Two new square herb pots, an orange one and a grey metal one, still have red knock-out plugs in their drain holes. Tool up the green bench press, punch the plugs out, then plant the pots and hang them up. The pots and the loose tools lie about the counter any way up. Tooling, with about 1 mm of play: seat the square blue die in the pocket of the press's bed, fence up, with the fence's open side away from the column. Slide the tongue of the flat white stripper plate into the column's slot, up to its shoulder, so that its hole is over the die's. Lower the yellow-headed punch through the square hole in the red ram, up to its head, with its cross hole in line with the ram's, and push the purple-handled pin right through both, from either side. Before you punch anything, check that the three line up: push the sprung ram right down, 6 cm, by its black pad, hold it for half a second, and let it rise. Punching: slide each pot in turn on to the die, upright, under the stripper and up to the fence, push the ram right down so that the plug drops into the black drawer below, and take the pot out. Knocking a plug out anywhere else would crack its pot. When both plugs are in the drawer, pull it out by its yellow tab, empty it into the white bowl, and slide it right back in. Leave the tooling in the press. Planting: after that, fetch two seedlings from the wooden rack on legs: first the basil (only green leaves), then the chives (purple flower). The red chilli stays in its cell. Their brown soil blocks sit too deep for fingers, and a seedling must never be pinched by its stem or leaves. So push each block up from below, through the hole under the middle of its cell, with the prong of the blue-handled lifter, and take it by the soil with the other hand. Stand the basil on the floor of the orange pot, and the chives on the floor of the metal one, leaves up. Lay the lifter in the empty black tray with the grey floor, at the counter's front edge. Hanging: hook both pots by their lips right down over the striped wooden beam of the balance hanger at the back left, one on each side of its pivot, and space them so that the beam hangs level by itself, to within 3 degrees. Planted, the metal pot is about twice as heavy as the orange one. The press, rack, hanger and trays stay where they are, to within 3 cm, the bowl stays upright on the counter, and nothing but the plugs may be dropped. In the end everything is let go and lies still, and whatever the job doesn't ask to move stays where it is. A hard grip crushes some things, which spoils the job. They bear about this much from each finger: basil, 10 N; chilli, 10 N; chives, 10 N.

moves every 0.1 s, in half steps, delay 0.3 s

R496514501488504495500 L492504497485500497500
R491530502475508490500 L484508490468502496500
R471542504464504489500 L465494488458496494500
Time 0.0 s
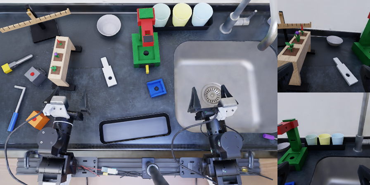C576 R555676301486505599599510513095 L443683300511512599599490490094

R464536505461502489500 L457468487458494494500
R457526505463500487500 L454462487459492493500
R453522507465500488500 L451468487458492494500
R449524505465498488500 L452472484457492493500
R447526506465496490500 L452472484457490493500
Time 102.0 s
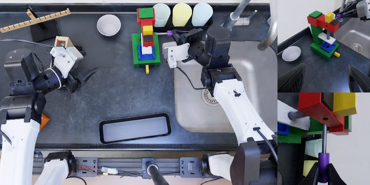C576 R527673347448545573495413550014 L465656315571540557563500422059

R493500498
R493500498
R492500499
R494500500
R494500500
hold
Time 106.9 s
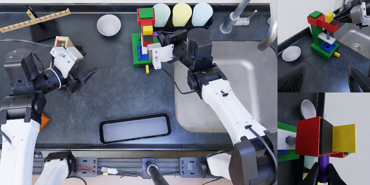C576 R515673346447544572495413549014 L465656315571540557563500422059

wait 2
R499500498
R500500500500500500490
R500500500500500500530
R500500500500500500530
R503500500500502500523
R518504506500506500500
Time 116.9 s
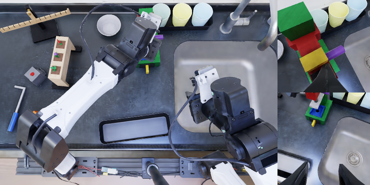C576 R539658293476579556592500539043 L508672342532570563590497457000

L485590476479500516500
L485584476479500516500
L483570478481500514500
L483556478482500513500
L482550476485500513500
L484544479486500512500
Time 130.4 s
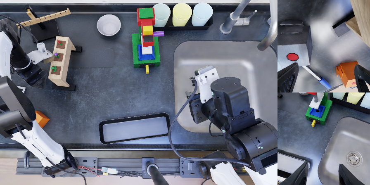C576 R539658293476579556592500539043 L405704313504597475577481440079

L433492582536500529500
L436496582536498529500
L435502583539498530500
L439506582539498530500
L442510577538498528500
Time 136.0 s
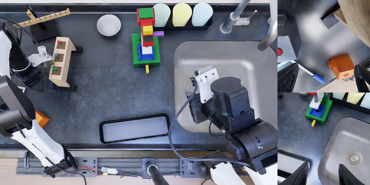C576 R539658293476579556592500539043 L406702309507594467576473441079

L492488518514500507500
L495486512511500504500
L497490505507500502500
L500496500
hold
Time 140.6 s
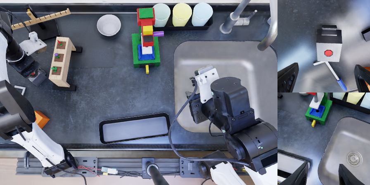C576 R539658293476579556592500539043 L397699323491599492578502437079

L503542492493498498500
L505542490492498497500
L505538490492500497500
L505542488492500497500
L507546486492500497500
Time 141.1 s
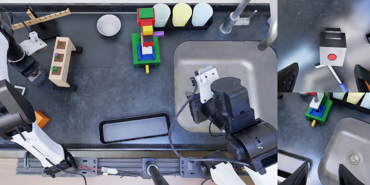C576 R539658293476579556592500539043 L396701325490599494578504438079

L507546486492500497500
L507542486492500497500
L506534489492500497500
L505532488492500497500
L505530488492500497500
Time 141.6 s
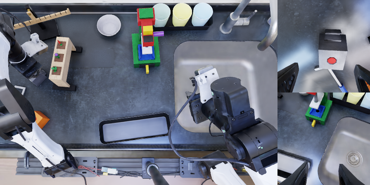C576 R539658293476579556592500539043 L396703324490599494578504438079

L505530488492500497500
L507530486492500497500
L507530486492500497500
L505526488492500497500
L503520495
L503514497
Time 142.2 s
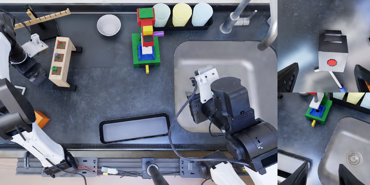C576 R539658293476579556592500539043 L396705324490599494578504438079

L503510497
L502504499
hold
hold
hold
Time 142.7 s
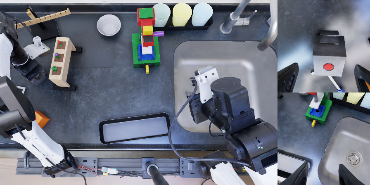C576 R539658293476579556592500539043 L397707323491599491578501438079

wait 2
L497514505504500502500
L492530512507502502500
L492542507
L494542502503502500500
L496534495500500500500
L496528493499500498500
L496518495
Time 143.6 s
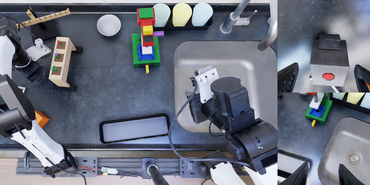C576 R539658293476579556592500539043 L397712323491599491578501438079

L496508498
L496504501
hold
hold
hold
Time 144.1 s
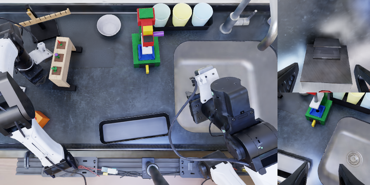C576 R539658293476579556592500539043 L397716322492599490579500438079

hold
hold
L500500500500502500460
L500498500500502500460
L500498500500502500460
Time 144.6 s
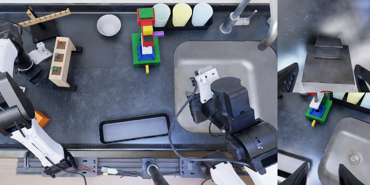C576 R539658293476579556592500539043 L397717322492599490579501439079

L500498500500502500460
L500498500500502500460
L500498500500500500460
L499464496
L496430490500502500490
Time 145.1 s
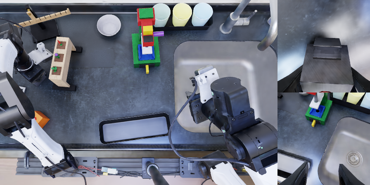C576 R539658293476579556592500539043 L396717322492599490579501438051

L494414487
L491400487500502500490
L488406492
L488412495504498502490
L493428495
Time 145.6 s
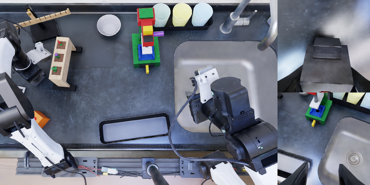C576 R539658293476579556592500539043 L396714321492599489578499438051

L499442496
L503452495
L503452497
L503452500505500503490
L503452500505500503490
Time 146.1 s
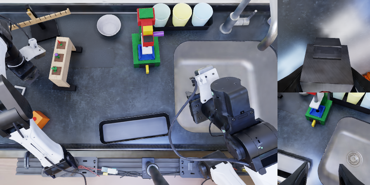C576 R539658293476579556592500539043 L393708321493599488579498438051

L501456502507500505490
L502468499505500503490
L502484499
hold
L501506502
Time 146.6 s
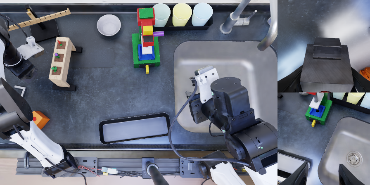C576 R539658293476579556592500539043 L393703321492599490579500438051

L500506503
L500506503
L498506501
L498506501
L498506501
L498506501
L498506501
L498506501
L525486483505502490490
L552464465510506481490
L573432450519508476490
L584400448530510474490
L589384444535510473490
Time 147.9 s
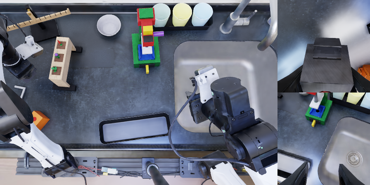C576 R539658293476579556592500539043 L394701319492599490578500438051

L589388441533510471490
L589400447532510470490
L587410454532512470490
L599438464529518464490
L607464471527522458490
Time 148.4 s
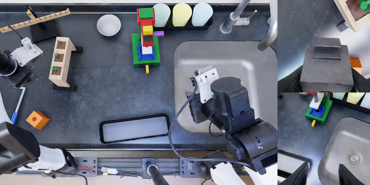C576 R539658293476579556592500539043 L406680311499599511576507435051

L613498492527528455490
L611516515532532454490
L612526522532532454490
L610522529534532454490
L592510529533526461490
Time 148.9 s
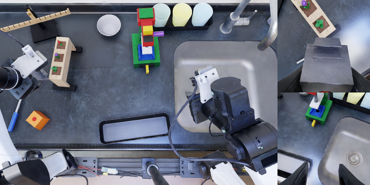C576 R539658293476579556592500539043 L420671303517595525572505431051

L592506526533526461490
L595508524533528458490
L588506519528526462490
L591506516528526459490
L595506518531526457490
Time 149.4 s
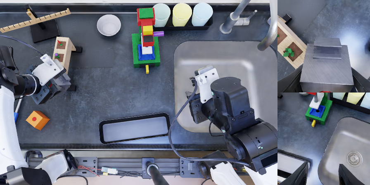C576 R539658293476579556592500539043 L436678303540587528562497422051

L587504515528524459490
L591504514527522458490
L594502517527522455490
L586500513524520458490
L589502511522520455490
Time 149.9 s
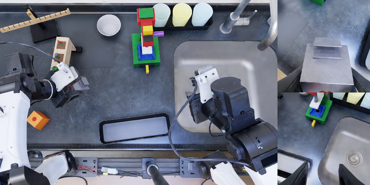C576 R539658293476579556592500539043 L450685302558577527551491414051

L589504511522520452490
L580504507517518456490
L581504504514520456490
L582504506516520454490
L587508499516524454490
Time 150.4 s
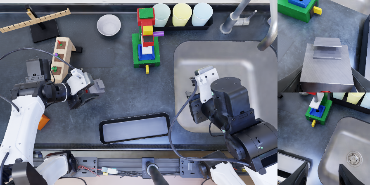C576 R539658293476579556592500539043 L465692301574563523538490408051

L584508496513524454490
L575498501516520457490
L571494502516518460490
L568490505515518463490
L566486509514518467490
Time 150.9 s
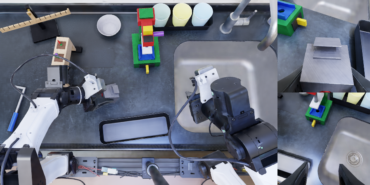C576 R539658293476579556592500539043 L476698300584551518527487405051

L566482512514516467490
L566480509513516470490
L566482509513516470490
L566482509515518471490
L567480513518518471490
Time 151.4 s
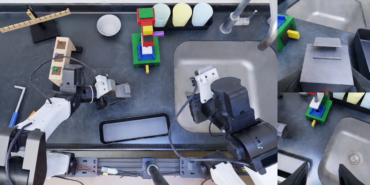C576 R539658293476579556592500539043 L486701302590540514520489403051

L568476518519518473490
L571474521522516473490
L573470526523516472490
L576472527526516472490
L575478525525516473490
